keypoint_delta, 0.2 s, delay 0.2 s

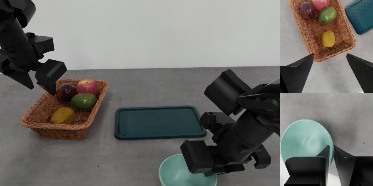R 151 412 405, -31 92 24, 92 23 31, 5. L -252 297 578, 15 95 29, 89 0 -46, 73. Camera 458, 0 47 88, 100 0 0

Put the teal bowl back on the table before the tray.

R501499499483497495516505506 L500500500504500498496500502
